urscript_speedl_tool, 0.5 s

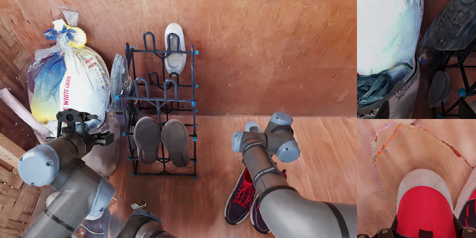R 341 998 386, -16 93 -32, 89 0 -45, 63. L -273 653 387, 1 73 68, 100 0 -2, 88. Camera 1065, 0 83 56, 100 0 0

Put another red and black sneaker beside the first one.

speedl(in_tool([0.000, -0.001, 0.000, 0.00, 0.00, 0.00]), a=5) # right
rq_move(188) # right
speedl(in_tool([0.000, 0.000, 0.000, 0.00, 0.00, 0.00]), a=5) # left
rq_move(0) # left
